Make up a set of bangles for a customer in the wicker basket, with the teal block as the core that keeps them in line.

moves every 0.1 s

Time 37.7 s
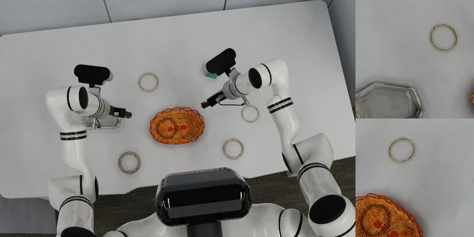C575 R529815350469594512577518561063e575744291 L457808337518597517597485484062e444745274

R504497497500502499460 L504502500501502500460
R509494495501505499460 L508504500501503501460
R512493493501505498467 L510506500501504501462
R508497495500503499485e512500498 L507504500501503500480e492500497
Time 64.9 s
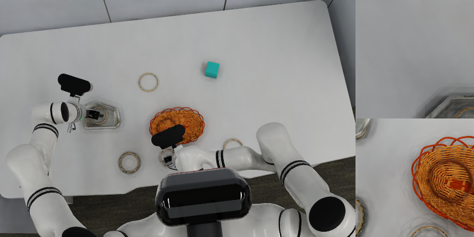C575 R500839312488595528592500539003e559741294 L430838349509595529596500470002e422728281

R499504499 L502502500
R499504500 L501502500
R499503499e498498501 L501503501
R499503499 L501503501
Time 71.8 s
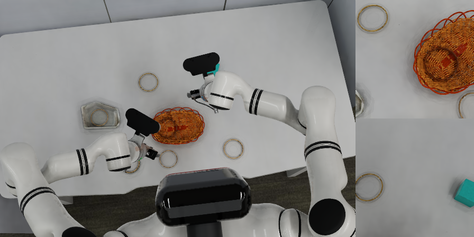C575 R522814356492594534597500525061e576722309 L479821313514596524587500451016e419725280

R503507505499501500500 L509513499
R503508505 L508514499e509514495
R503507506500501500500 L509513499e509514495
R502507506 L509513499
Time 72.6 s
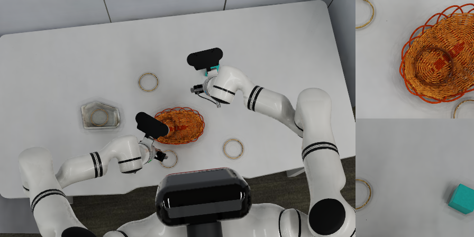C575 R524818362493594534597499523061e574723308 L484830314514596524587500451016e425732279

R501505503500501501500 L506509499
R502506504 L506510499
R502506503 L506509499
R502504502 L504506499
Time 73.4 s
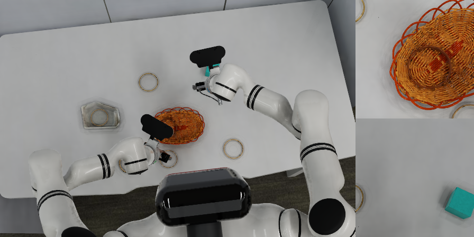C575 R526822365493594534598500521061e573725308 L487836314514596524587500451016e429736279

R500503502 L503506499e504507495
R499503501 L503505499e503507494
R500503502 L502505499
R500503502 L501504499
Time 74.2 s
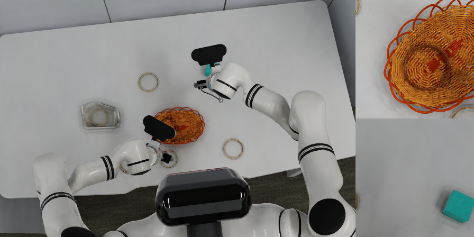C575 R527823367493594535598500520061e572725307 L488838314514596524587500451016e431738277

R499502501 L501503499
R499502501 L501503499
L501502499
R499502500 L501502499
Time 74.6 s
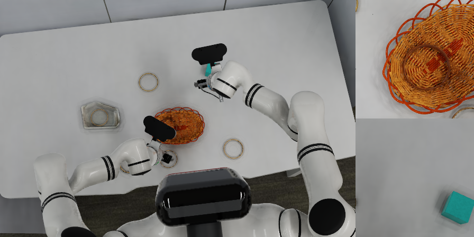C575 R528824368493594535598500520061e571725307 L489839314514596524587500451016e431738277

R499502500 L500503500
R500502500 L500503499
R500502501 L500503499
R500502501500501500500 L501503499
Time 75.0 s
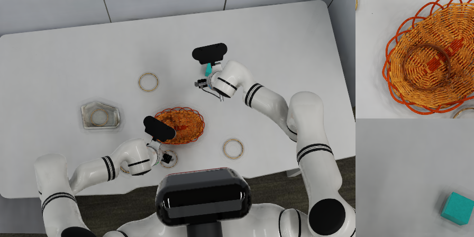C575 R528824368493594535598500520061e571726307 L488840314514596524587500451016e432739277

R499502501 L501503499
R499502501 L501502499
hold
hold
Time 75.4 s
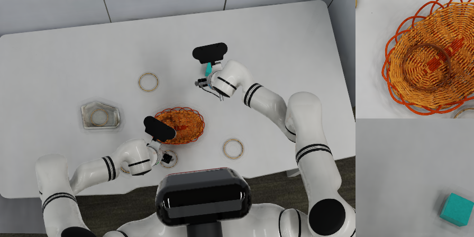C575 R528825369494593535598499519061e570726307 L489840314514596524587500451016e432739277

R499501499
R499500499
hold
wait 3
L500501500
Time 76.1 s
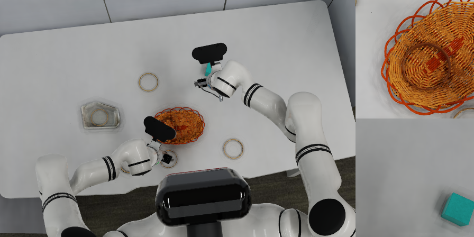C575 R528825369493594535598500520061e570726307 L489841314514596524587500451016e432739277

L500502500
L500502499
L500502500
L500502501
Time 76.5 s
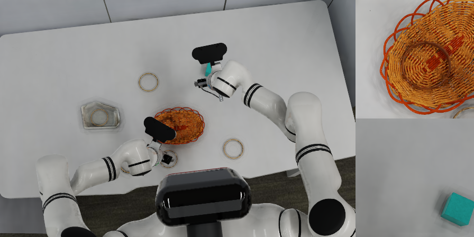C575 R528825369493594535598500520061e570726307 L489841313514596524587500451016e432739276

hold
L500502500
L500502500
L500502500
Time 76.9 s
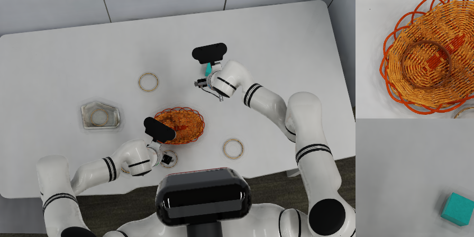C575 R528825369493594535598500519061e570726307 L489842313514596524587499451016e432740276

L500502501
hold
hold
hold
hold
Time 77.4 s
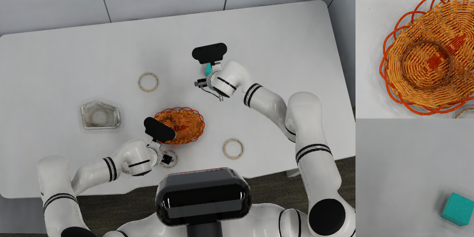C575 R528825369493594535598500519061e570726307 L489843313514596524587500451016e433740276

L500500500500500500491
L500500500500500500491
L500501500500500500494
L500502500
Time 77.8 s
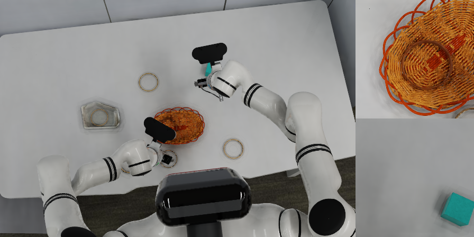C575 R528825369493594535598500519061e570726307 L489843313514596524587500451005e433740276

hold
L500501500500500500495
L500501500500500500495
hold
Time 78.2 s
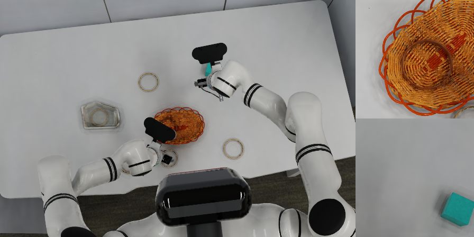C575 R528825369493594535598500519061e570726307 L489843313514596524587500451002e433740276

hold
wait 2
L500496500
L500491500
L500478501
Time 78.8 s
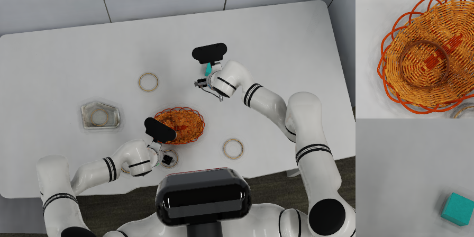C575 R528825369493594535598500519061e570726307 L489841313514596523587499451002e431739277

L499468502
L489460508501499500498
L477458514501497501498
L463462522501496501498e472477501
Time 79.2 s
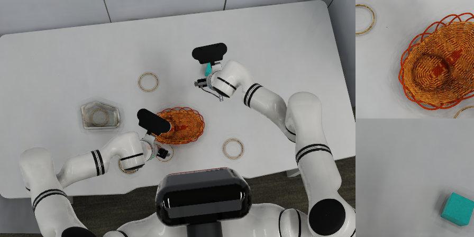C575 R528825369493594535598500519061e570726307 L484825316514596524588499452002e424731279

L458467524500496501498e471476498
L453471524500494501498
L456470524500494501498
L459471524500495500498
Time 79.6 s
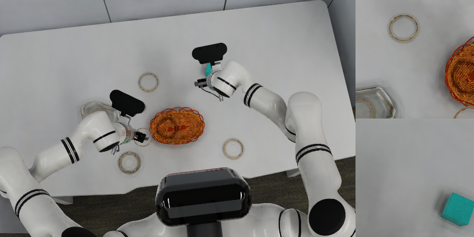C575 R528825369493594535598500519061e570726307 L468813326512596525591499458002e414722278

L462472523500496500498
L467477519501496501498
L474481516501497500498
L483487511
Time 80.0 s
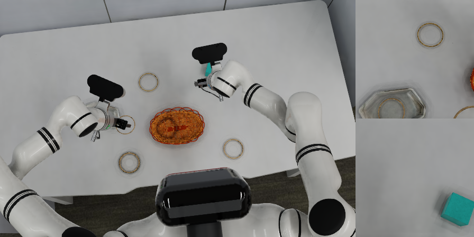C575 R528825369493594535598500519061e570726307 L456805332511596525592500461002e409714277

L487490509500497500498
L495494504
L498497503
hold
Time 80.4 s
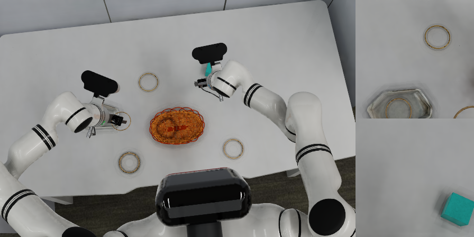C575 R528825369493594535598500519061e570726307 L454803334511596525593499463002e408712277

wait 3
R501502503501501501500 L497504502
R501503505503501501500 L493508504
R502503506504501500500 L493510503
R500503505504500500500 L494511502
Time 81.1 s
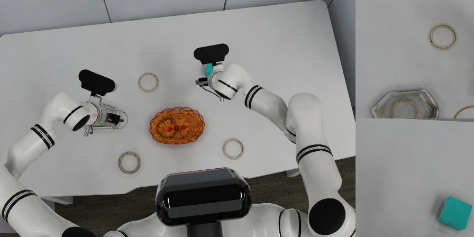C575 R529826371494592538598500517061e570727307 L451806336510596526593500463002e408713277

R500503506504500501500 L494512503500499500498
R501503506503500501500 L493512503
R501503506504501501500 L493512504
R501503507504501501500 L492512504500498499498
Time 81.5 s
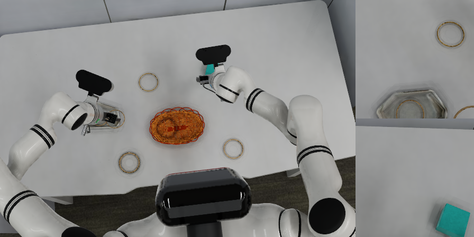C575 R530827373493590543599500516061e571728306 L448810338510596526593500464002e409715276

R501503505504500500500 L493512503
R502503507504500500500 L493512503
R501504506504500500500 L494512504
R501504506505501501500 L493512503
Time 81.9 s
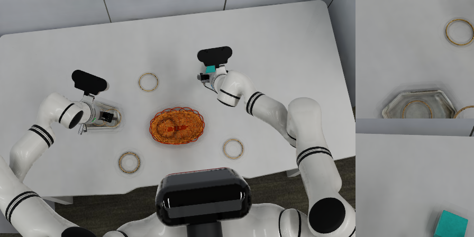C575 R531828376493587549599500514061e571730305 L445815340510596526594500465002e409717276

R501504506505500501500 L493512503500498500498
R501504506504500501500 L493513503
R501503506504501500500 L494513504
R501504506504501500500 L493512503
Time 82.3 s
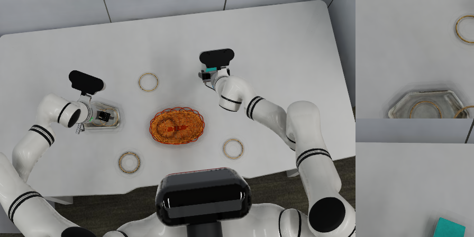C575 R532829379493584554599500512061e571732303 L442820341509596527594500466002e411720276

R500505505504500501500 L493512503
R501505505504500501500 L493512503500498500498
R501505505504500500500 L494512504
R500505505504500500500 L494512504
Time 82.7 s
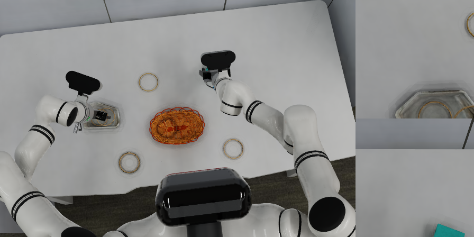C575 R533830381493581559599500511061e570734302 L439824343509596527595501468002e412722276

R500505504503500500500 L494512504
R500505502502500500500 L495511505500499499498
R499506501502500501500 L495511505
R498506500502500501500 L495510505
